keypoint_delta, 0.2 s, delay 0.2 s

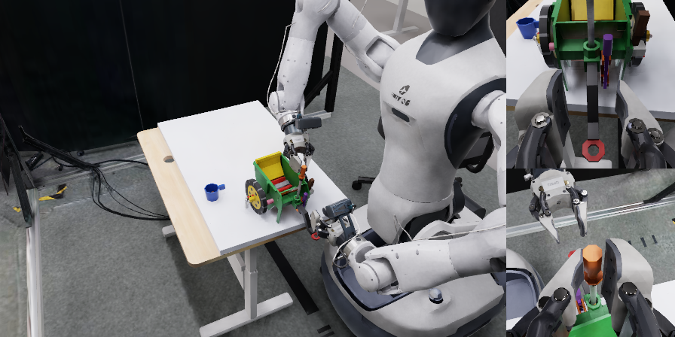R 146 732 901, 16 37 -92, -98 -4 -18, 14. L 192 836 822, -50 2 86, 86 0 50, 38. Camera 971, 0 63 78, 100 0 0

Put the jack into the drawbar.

R499511502487499497514500502 L500500500496500498504500503
